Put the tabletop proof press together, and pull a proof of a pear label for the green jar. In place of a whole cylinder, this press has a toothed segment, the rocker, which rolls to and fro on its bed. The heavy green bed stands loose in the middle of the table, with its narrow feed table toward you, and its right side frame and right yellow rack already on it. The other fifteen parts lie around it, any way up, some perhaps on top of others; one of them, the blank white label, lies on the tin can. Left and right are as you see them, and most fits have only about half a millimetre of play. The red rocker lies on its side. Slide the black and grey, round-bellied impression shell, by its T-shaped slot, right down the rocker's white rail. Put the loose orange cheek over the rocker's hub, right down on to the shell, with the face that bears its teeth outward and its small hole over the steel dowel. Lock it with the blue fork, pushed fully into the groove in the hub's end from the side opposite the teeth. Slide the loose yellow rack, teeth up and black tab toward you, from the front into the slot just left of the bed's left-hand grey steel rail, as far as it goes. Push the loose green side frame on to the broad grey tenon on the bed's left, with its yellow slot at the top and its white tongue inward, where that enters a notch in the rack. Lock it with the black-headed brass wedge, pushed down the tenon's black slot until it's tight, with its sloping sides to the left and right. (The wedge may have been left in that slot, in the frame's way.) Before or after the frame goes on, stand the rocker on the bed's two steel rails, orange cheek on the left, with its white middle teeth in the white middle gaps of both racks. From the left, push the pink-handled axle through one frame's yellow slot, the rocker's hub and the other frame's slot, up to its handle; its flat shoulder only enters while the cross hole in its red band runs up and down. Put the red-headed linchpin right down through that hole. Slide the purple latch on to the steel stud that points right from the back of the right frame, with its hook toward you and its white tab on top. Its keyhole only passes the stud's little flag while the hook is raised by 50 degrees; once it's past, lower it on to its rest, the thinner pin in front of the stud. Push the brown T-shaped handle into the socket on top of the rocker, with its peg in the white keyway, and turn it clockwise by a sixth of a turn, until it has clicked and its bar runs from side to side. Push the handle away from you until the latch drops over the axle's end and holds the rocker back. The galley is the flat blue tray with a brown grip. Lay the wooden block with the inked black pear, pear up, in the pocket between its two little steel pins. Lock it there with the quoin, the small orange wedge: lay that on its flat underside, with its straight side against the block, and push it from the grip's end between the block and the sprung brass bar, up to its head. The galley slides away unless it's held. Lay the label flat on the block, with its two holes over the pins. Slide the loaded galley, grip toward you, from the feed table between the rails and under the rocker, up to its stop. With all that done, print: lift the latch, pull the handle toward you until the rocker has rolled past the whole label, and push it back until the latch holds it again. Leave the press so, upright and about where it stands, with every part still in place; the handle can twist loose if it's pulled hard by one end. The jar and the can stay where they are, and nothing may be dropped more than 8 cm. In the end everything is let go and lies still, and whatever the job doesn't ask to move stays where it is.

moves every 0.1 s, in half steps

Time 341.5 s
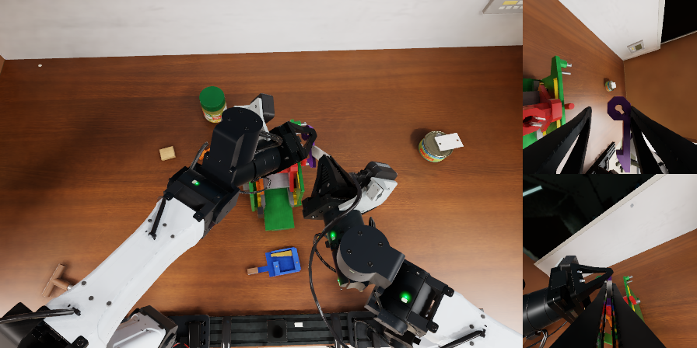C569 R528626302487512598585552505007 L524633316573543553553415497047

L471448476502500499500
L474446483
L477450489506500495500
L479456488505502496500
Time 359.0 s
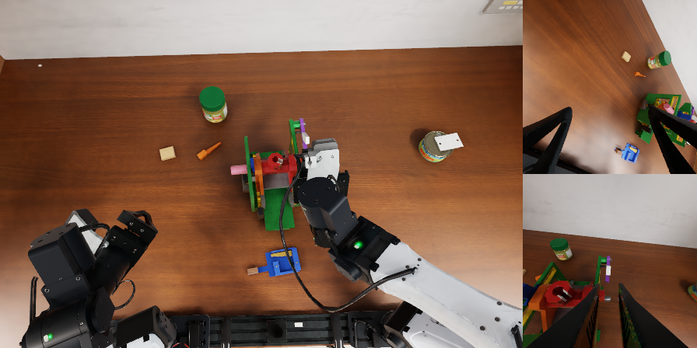C569 R528651317496537593600493507025 L439656279494578563561453564096

R500494500 L427540462486486527500
L426540460486486527500
L424538461486486527500
L425536463487486528500
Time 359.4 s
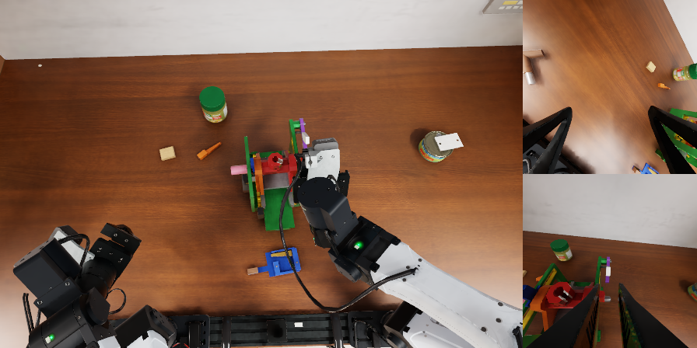C569 R528651316497537593600494506025 L426664273478581555556464575096

L425536463485486529500
L426538460484484527500
L425538458483484526500
L427540457482484524500
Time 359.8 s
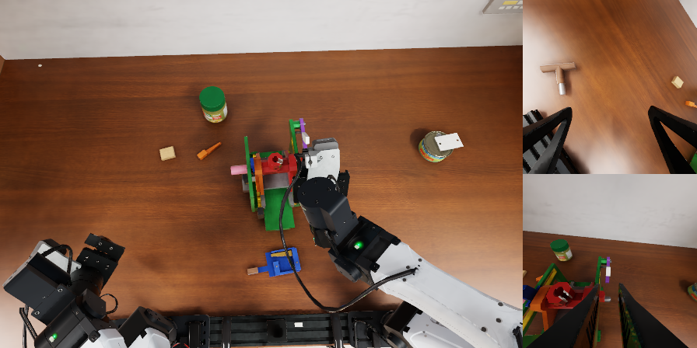C569 R528651316497537593600494506025 L413670268462579547551475583096

L428542456480484523500
L430542456479482521500
L430544456480482518500
L434544458481482516500
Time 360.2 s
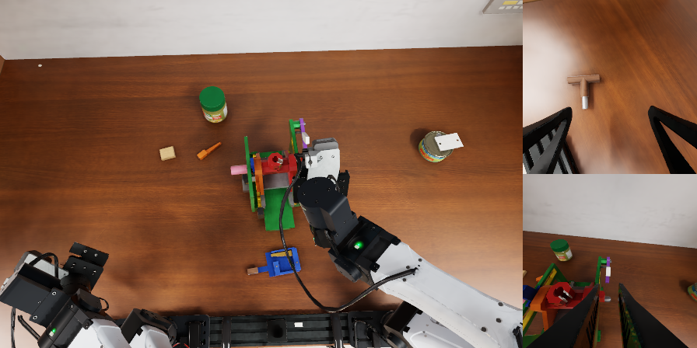C569 R528651316497537593600494506025 L401677263448577537543486589096

L444542462482484513500
L461530470485490510500
L468526475488492508500
L471522481491494509500
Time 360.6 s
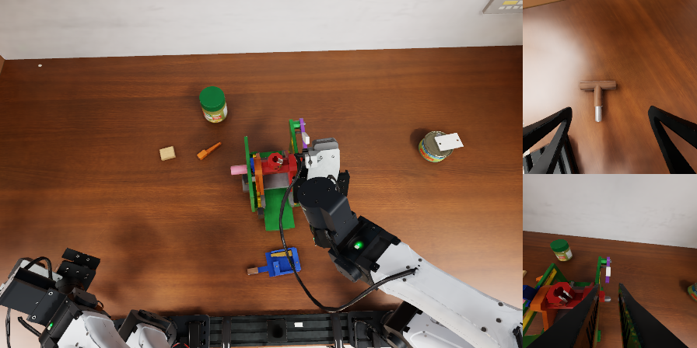C569 R528651316497537593600494506025 L393683260443576530538492592096

L474522483490494507500
L482520484491496504500
L482516484493496503500
L484512485493496503500
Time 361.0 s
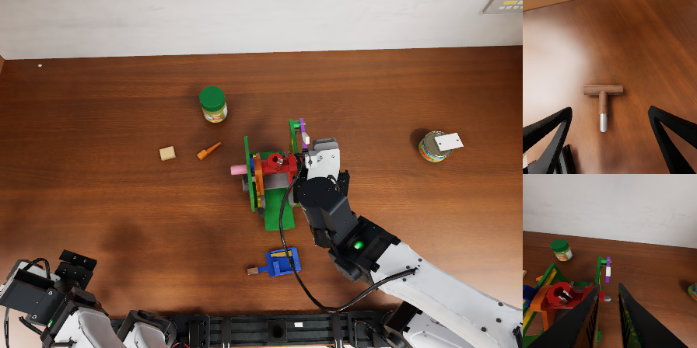C569 R528651316497537593600494506025 L390686259441576527536495593096

L486512489493496503500
L487512491495498503500
L488514493
L492510493
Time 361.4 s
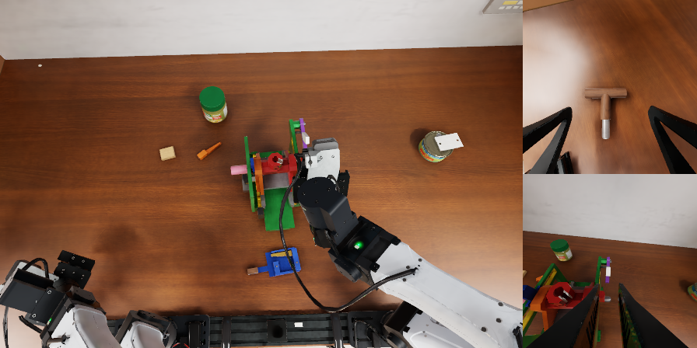C569 R528651316497537593600494506025 L388688259440576526535496594096

L495506494
L495502494
L495500494
L497500493
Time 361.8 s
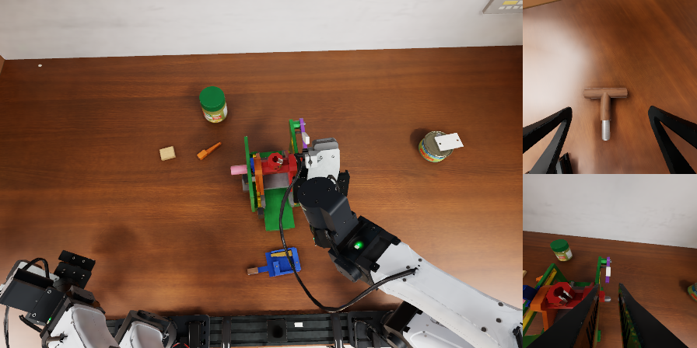C569 R528651316497537593600494506025 L388689259440576526535496594096

L497500493
L497500495
L498500496
hold
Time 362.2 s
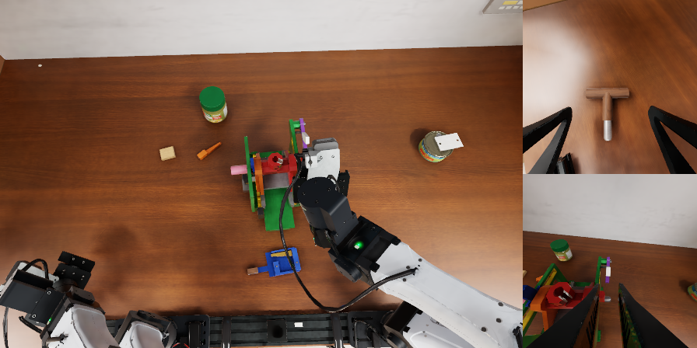C569 R528651316497537593600494506025 L388689259440576525535497594096

hold
hold
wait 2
L490508502
L482518504498498501500
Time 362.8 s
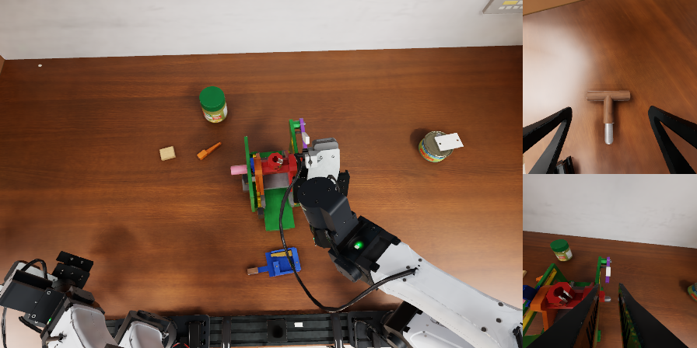C569 R528651316497537593600494506025 L386689259438575525535498594096

L481530502
L487532502
L489526501
L492522502
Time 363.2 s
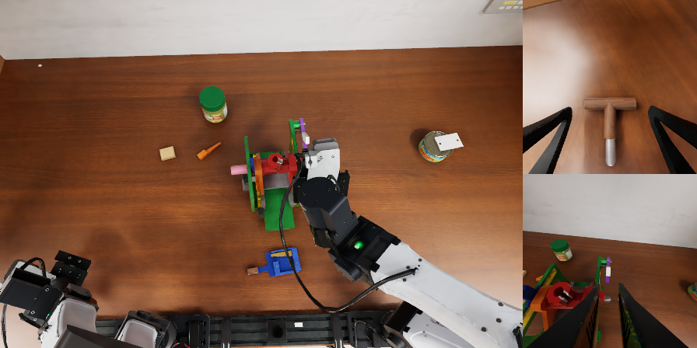C569 R528651316497537593600494506025 L383693259438575524534498594096

L496514502
L496514502500500500500
L493514503
L495518503
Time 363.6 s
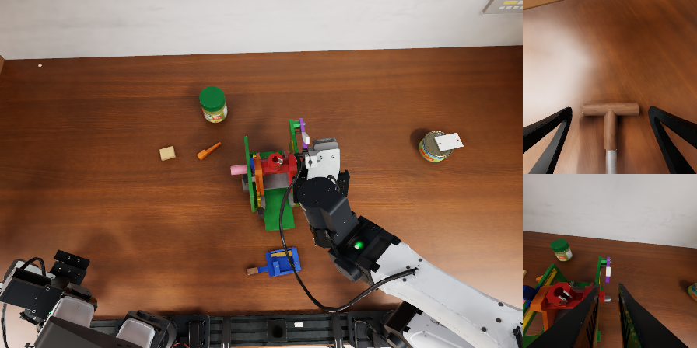C569 R528651316497537593600494506025 L381695260437574524534498594096

L498516501
L498512501
L498508501
L501506502
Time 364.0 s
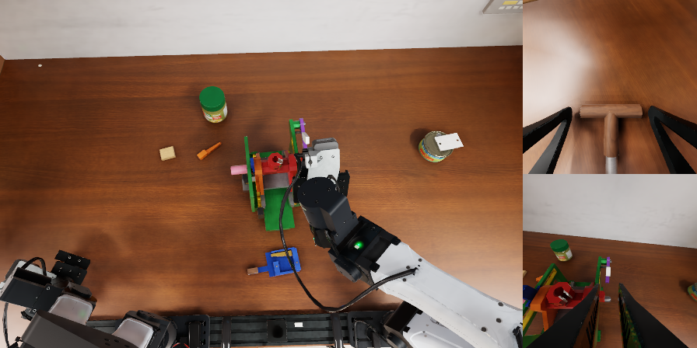C569 R528651316497537593600494506025 L381696260438575523534499594096

hold
hold
hold
L501502502501500497460
L501502502501500497460
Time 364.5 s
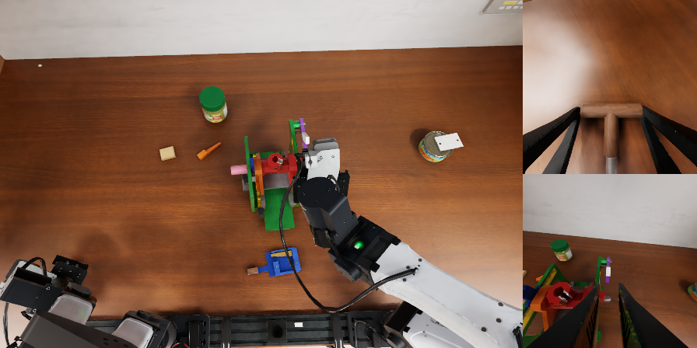C569 R528651316497537593600494506025 L381696260438575523534499594073

L499500503500500500460
L499500503500500500460
L499500503502500499460
L498500501500500500460
